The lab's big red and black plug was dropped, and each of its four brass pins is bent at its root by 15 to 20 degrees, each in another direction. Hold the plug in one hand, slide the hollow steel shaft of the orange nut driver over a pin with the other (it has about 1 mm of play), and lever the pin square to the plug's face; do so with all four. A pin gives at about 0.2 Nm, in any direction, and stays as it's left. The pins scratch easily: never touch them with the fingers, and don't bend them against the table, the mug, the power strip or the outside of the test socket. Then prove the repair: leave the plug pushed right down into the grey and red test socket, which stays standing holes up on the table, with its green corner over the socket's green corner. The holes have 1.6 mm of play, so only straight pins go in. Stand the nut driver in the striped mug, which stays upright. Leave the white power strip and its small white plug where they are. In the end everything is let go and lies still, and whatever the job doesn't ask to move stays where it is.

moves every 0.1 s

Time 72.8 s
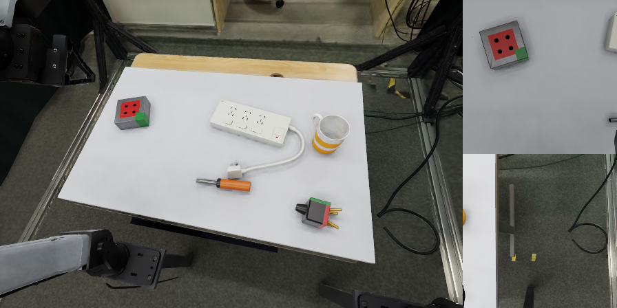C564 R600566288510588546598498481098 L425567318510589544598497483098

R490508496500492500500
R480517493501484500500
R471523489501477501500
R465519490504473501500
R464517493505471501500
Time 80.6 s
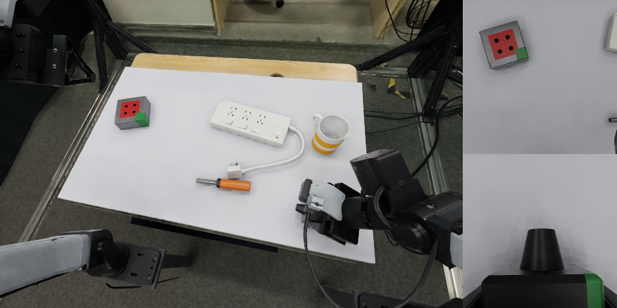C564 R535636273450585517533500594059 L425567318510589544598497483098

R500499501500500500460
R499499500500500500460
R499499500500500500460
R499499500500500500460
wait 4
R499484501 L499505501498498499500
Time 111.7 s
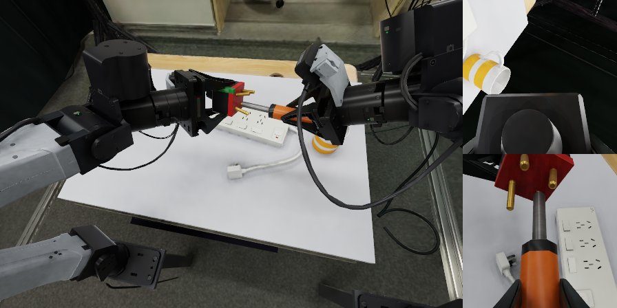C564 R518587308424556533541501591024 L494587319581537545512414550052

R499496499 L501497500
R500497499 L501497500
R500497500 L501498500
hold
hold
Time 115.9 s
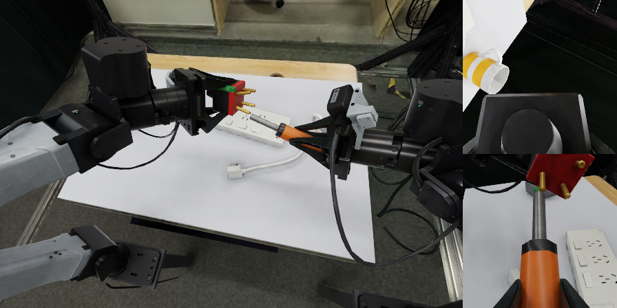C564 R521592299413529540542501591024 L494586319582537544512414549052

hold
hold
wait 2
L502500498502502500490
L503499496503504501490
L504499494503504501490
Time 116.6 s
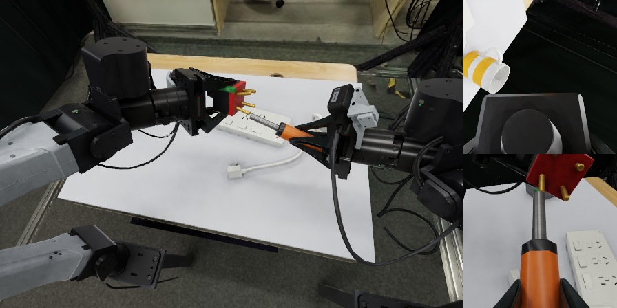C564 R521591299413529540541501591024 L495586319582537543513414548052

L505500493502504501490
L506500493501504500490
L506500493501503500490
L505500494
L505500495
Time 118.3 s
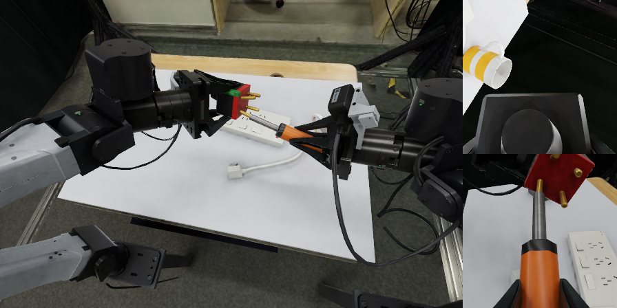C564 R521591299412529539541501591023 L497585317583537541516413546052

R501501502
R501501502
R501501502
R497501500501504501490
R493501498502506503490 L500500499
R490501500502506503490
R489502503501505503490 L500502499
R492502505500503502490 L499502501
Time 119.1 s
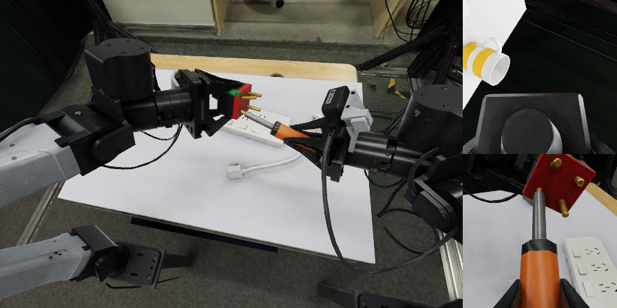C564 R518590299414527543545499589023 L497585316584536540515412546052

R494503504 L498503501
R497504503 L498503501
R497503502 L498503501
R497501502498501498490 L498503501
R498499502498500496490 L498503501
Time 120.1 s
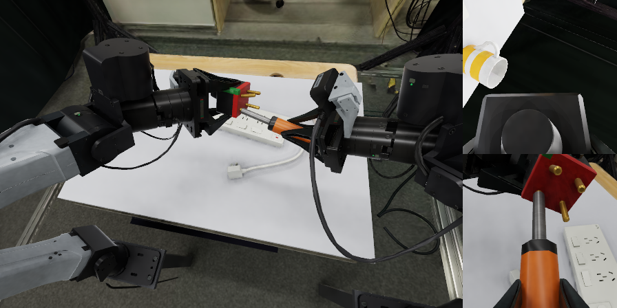C564 R517587300418540541545501589023 L497585317584535542514412546052

R501496500496499490490 L500504499
R500497501496498491490 L500505499
R500498501496498491490 L500505499
R500498501496498491490 L500505499
R500497502496498490490 L499504500
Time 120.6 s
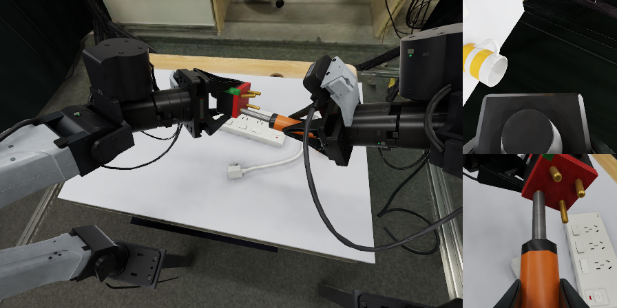C564 R518583300423552537544501590023 L497584317584535541514412546052

R500497502496498491490 L499504500
R500499502498498493490 L500503500
R500501501500499496490 L500503500
R500502501 L500502500
hold
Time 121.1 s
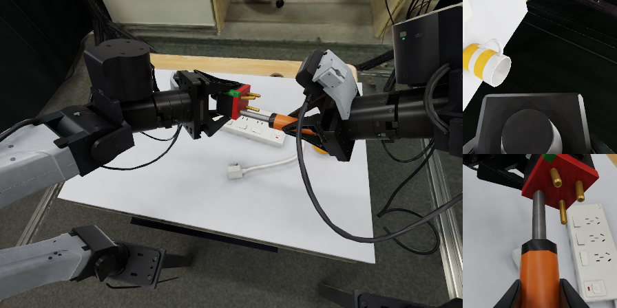C564 R518583300426558535543501590023 L497585316584536541515413547052

hold
hold
hold
hold
L500499501
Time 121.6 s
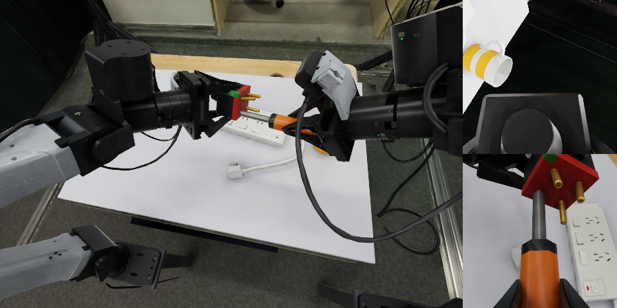C564 R518583300427559535543500590023 L497586316584537541516413547052

L500498501
L500498501
L500498501
L500498501
R500501499501501503490
R501503498503503506490
R501503498503503506490
R502501497502503505490 L501498500
R502498498501502503490 L501496500
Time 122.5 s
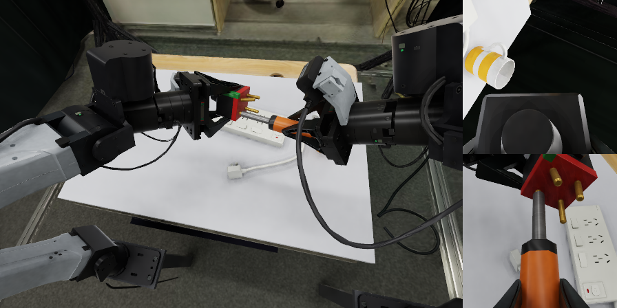C564 R518584300426556537544499590023 L496586316583538541517413547052

R504498498501501503490 L501496500
R506498497501501503490 L501496500
R508498495 L502496500
R511498493 L501497500
R513498492 L501498500
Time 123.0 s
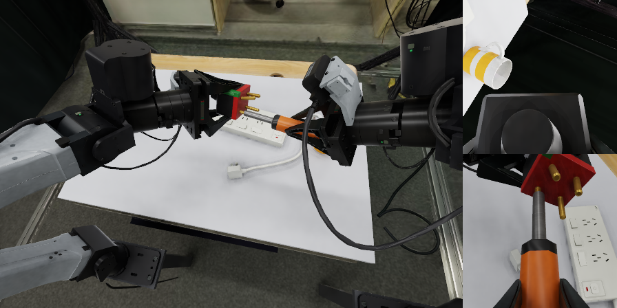C564 R519584299425555537545500590023 L497586317583537542516412546052

R516499490
R519500488
R520500487500501500490 L500501498
R520500487 L500501498
R514492494496503493490
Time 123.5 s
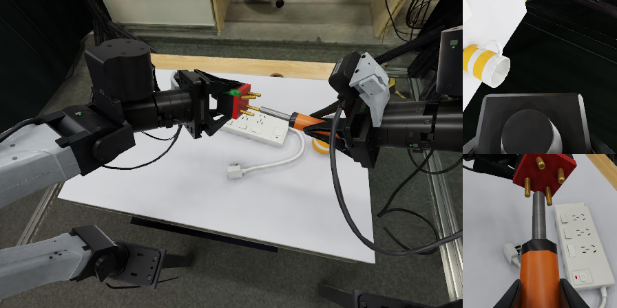C564 R526581298427554541547497588024 L497585317584536541515413546052

R507486498491504487490
R502480505489506484490
R500484506488507482490
R501504499487506486490
R501517495487504490490
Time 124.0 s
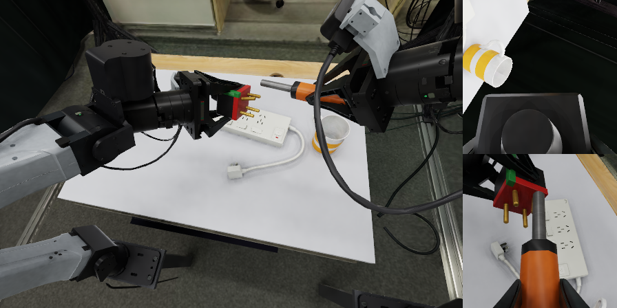C564 R525569303437565543551492586024 L497586316584537541515413547052

R501522493489503494490
R500515494492502496490
R499508495495501498490
R499504495497501500490
R498503495497501500490
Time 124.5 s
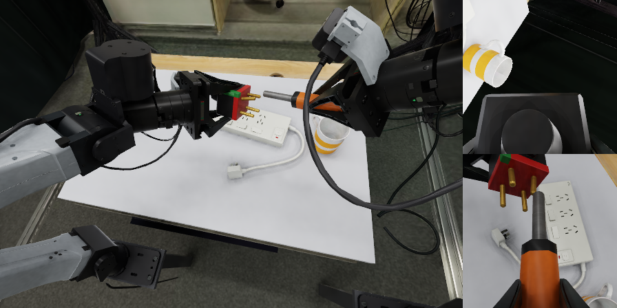C564 R526573303442571540553495585024 L497586316584537541515413547052

R498504495497500500490
R498504495497500500490
R499503496
R499503497
R499502497
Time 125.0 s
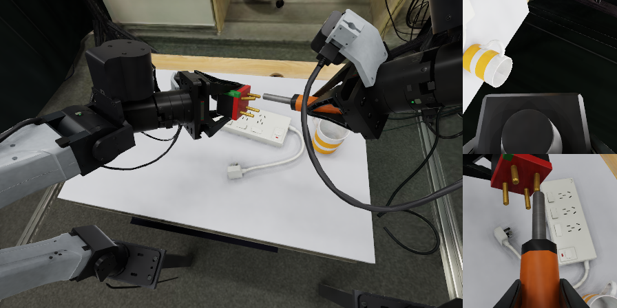C564 R526574302443572539553497585024 L497586316584537541515413547052

R499502498
hold
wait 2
L502499499495498497490
L503500496488496495490
L505500494489497495490
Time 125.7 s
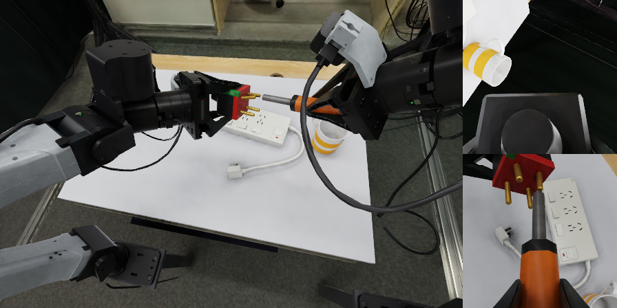C564 R525574302442572539553497585024 L497586316583537541513414550052

L507500492491499496490
L506500493494501497490
L505500494496501498490
L504500496
L503500496
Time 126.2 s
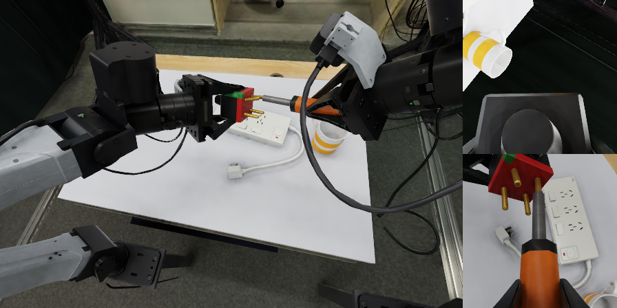C564 R525574302443572538553497585024 L498586314584537539510418556052

L502500497
L502500497
L502500497
L502500497
L502500498
L502499498
L502499498
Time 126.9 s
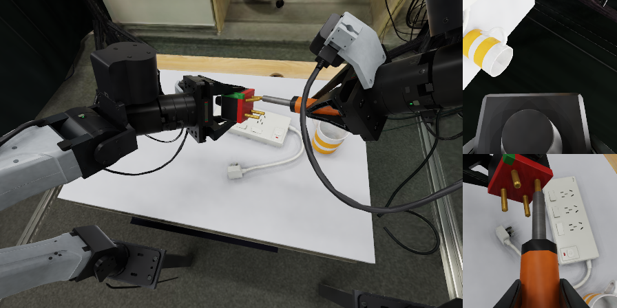C564 R525575302442572538553498585024 L499586314584537539510418557052

L501499499
hold
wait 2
R498498504498497497490 L500500500
R495497507496494493490
R492499509496494493490
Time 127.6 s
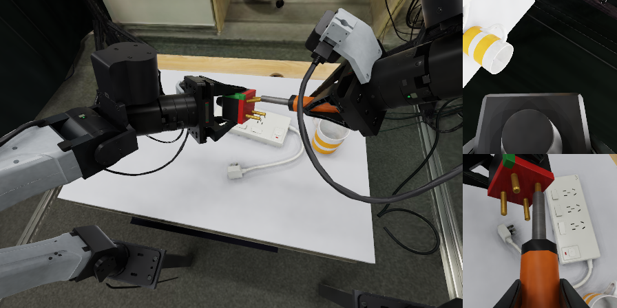C564 R525574302443574536551498586024 L499586313585537538510418557052

R490502508497496494490
R494502504499498496490 L499502500
R497502502499499497490
R498501502
R498501502
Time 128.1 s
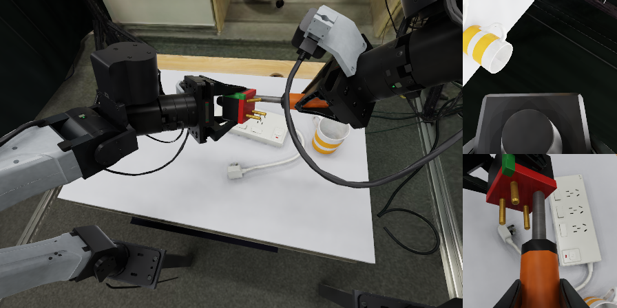C564 R522575304444577532548499587024 L499586313585537538510418557052

R499503502500499500490
R500505503501498502490
R502508504503497506490
R504509504504496510490
R503505503504496509490 L502498500
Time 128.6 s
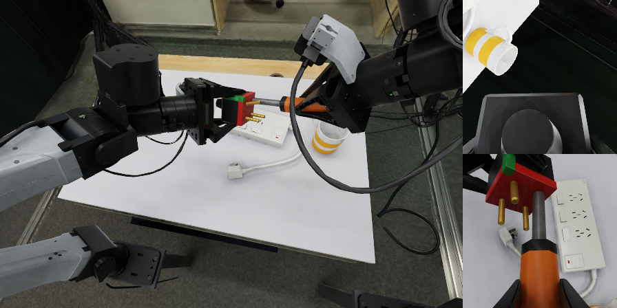C564 R522577305439573532546500589024 L499587313584539537511419558052

R503503503504496508490 L502496500
R503504503505496508490 L502496500
R503504503505496508490 L501496501
R503504504505495509490 L501496501
R503504504505495509490 L501496501
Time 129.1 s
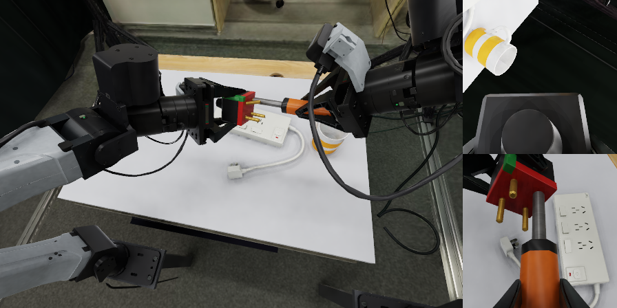C564 R523580305430564532542501591024 L499587313584538538511419557052

R503505504505495509490 L501497500
R502503503504497506490 L501498500
R501501502502498503490 L501498500
L501498500
hold
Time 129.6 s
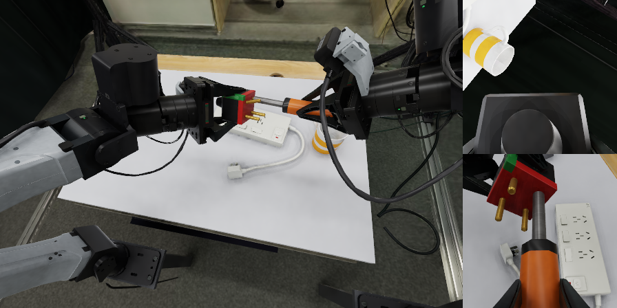C564 R524581306426559532540501592024 L499586314584537538510418557052

hold
hold
R499497499499501496490
R497494497497503491490
R499494497497504491490
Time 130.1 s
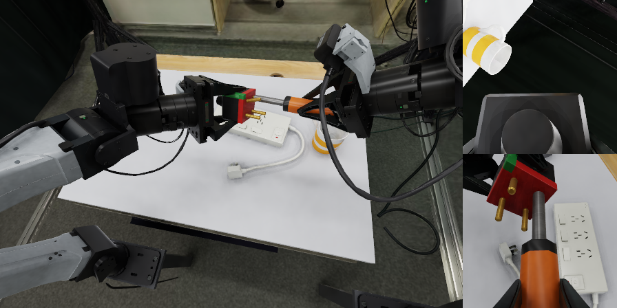C564 R524579306428561533541499591024 L499585314585536538509418556052

R500497497497504493490
R501501497497502496490 L499504499498500502490
R502502497497502497490 L498505499498500502490
R505501496497502497490 L499504499
R507500496497502497490 L499503500
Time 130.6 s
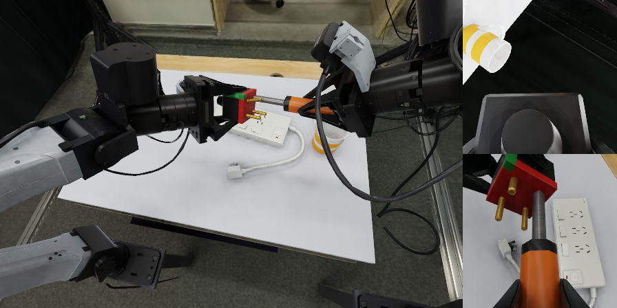C564 R524579305430563533541499591024 L499585313586536537510418556052

R511498494498502497490 L499503500
R515497492498502498490 L498502502
R520495490498502498490 L498501502
R523494489498502498490 L499500502
R520491489498501496490
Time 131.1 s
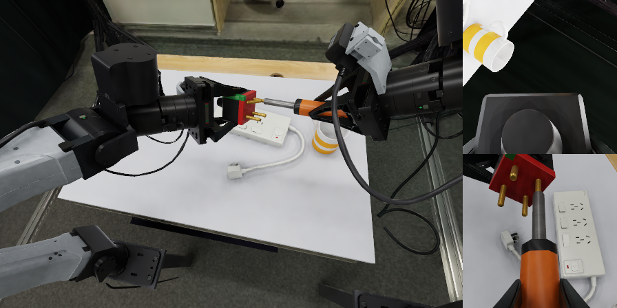C564 R529578303430564532542500591024 L499586313585537537510419557052

R517489489497500495490 L499500502
R507479490495497489490 L499500502
R498471492492495484490
R493472494489494480490 L499502501
R490483488485494478490
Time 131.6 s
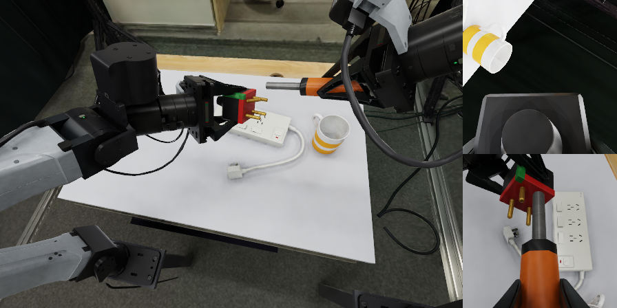C564 R527565304436572527536497593024 L499586313585537538510418557052

R496500485485497481490
R501511485488499486490
R504516486490501490490
R504511492494501493490
R502507496496501495490
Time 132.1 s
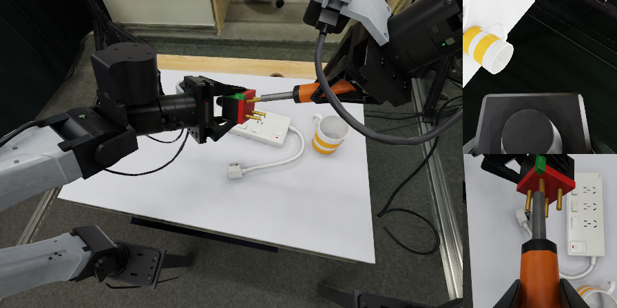C564 R525565301444581518533501594024 L499586313585537538510418557052

R502506498497502496490
R502504499498502497490
R502504499498501497490
R502503499498501497490
R501503499498501497490
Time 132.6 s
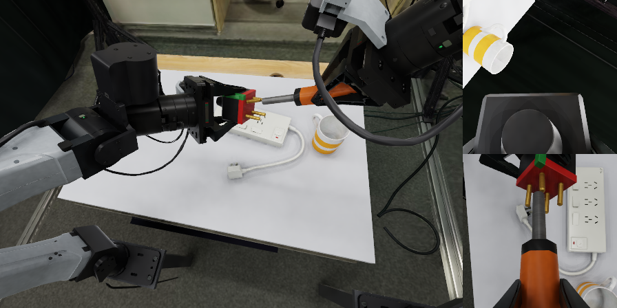C564 R526566301446582517533502594024 L499586313585537538510418557052

hold
hold
hold
hold
hold
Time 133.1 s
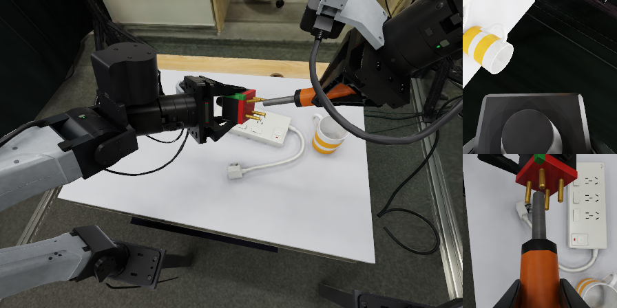C564 R526567300448584517534502594024 L499586313585537538510418557052

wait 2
L502500499
L503501498
L504501496
L506501494
L505500495499500500490
L504500495499501500490
L503500496
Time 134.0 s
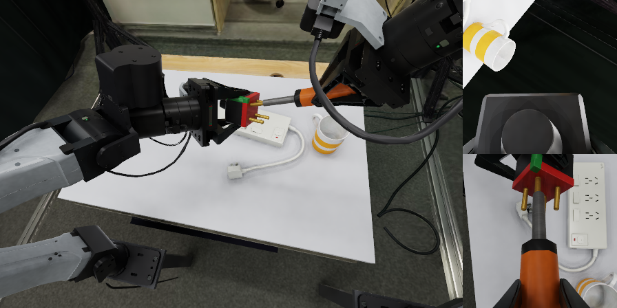C564 R526567300448584517534502594024 L501586312585537537512418556052

L503500496
L503500497
L502499497
L502499497
L502499497
L502499497
L501500498
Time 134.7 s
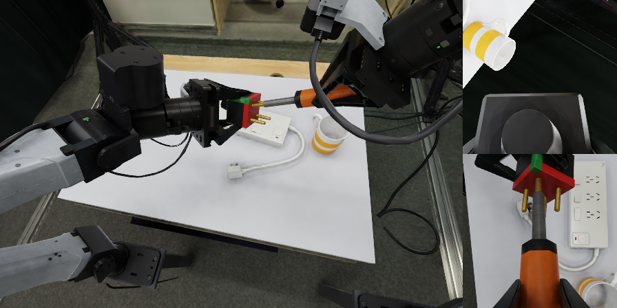C564 R526567300448584516534503594024 L501586311585538537512418556052

hold
hold
R497503501501500502490
R494507501501501503490 L500500500
R490508503501501503490
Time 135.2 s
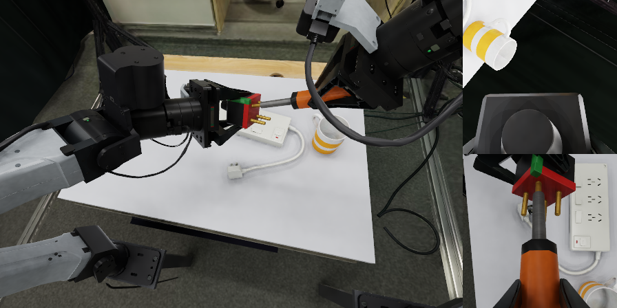C564 R524569301447583516533504594024 L501586311585538537512419557052

R490506503
R495502501 L500498501
R497501500 L500498501
L500498501
R500499500
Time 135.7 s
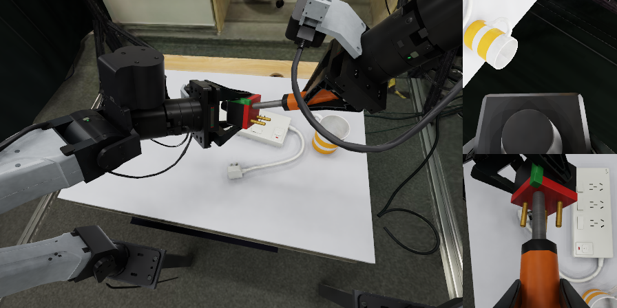C564 R522570301446583516534504594024 L501586311585538536512419558052

R501501499502502502490
R501503498504503504490
R502506497506504508490 L501498500
R504506496506505511490 L501497500
R504507496506505513490 L502497500
